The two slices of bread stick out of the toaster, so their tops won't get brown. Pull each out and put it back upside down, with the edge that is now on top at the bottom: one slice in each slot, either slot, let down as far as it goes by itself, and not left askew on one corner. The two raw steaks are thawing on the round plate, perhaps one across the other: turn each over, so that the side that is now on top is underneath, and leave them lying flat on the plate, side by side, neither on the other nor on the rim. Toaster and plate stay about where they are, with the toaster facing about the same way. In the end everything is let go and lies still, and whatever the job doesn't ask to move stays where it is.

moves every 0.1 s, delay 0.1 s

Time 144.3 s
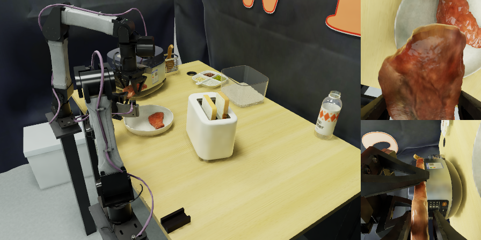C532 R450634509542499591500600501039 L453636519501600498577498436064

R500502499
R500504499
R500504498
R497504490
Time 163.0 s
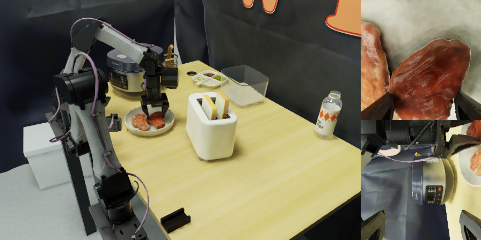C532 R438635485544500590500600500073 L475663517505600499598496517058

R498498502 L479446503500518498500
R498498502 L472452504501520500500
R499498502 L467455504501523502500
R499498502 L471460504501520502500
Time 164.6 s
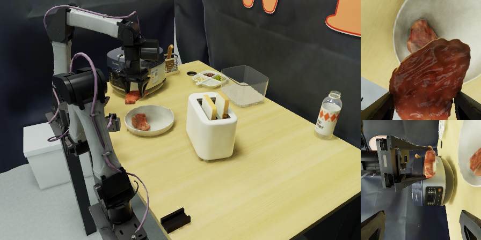C532 R438634485546500589500600500073 L455637516500600498592500462058

R499497502 L486482505501506498500
R499497502 L487487505501504498500
R499498502 L489488505501503498500
L492486505501503497500
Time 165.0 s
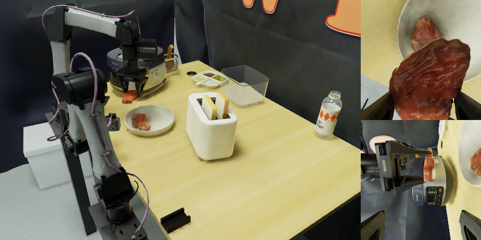C532 R437634486546500589500600501073 L453638517498600498591501459058

L495483505500503496500
L495482505500502496500
L495482505501502496500
L495482505501502496500
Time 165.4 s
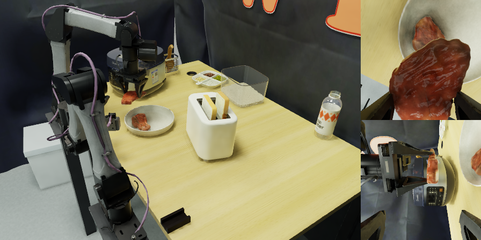C532 R437634486546499589500600501073 L453638516498600498591501458058

L495482505501502496500
L495482505500502496500
L495482505500502496500
L495482505501502496500
L494482505501502496500
L494482505501502496500
L494482505501502496500
L495482505501502496500
R507502507500497500500 L495482505500502496500
R514505515500494499500 L495484505501502497500
R519507521500492499500 L495487505
R520508524500491499500 L495488504
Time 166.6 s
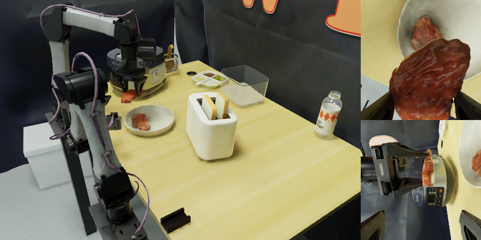C532 R441635489545500589500600500073 L453637516500600498591499458058

R513505522500490500500 L495488505
R508502521501489500500 L495488505
R504499521502491501500 L495488505
R502498521502493501500 L495488505
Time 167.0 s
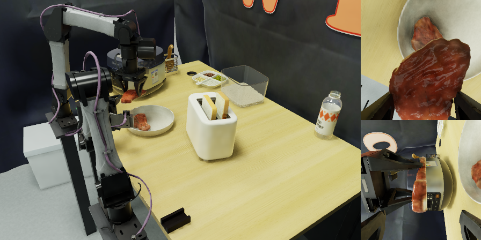C532 R447638495540501592501600498073 L453637516500600498591499458058

R499496515502495501500 L495488505
R500496513502496501500 L496489504
R502498512501497500500 L497491503
R504499513 L500494502
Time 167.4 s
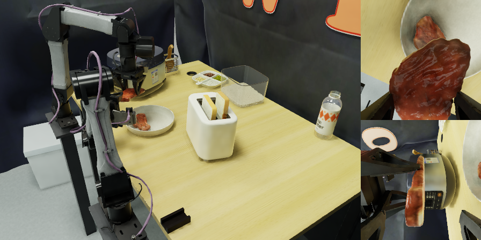C532 R447637500538500593500600500073 L451635517500600498590499456058

R503499509 L501496502
R503499508 L502497502
R503499508 L502497502
R504499510 L502497502
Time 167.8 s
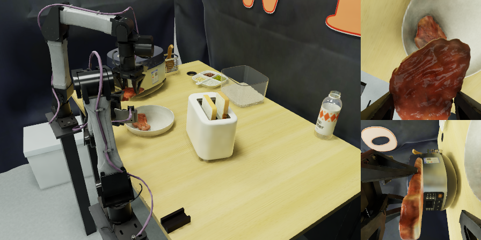C532 R448637502537500593500600500073 L451634517500600498590499456058

R504499511 L502497502
R503499508 L502497502
R502499505 L502497502
R502499503 L502498501
